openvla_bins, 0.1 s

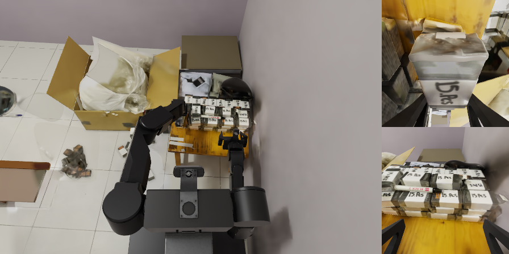R 213 33 1229, -1 -65 76, 100 1 2, 99. L -73 -83 1414, -3 23 97, -100 -3 -2, 46. Camera 1247, 2 -50 -86

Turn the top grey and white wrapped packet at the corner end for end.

128 128 128 128 128 128 252 127 127 128 128 128 128 88
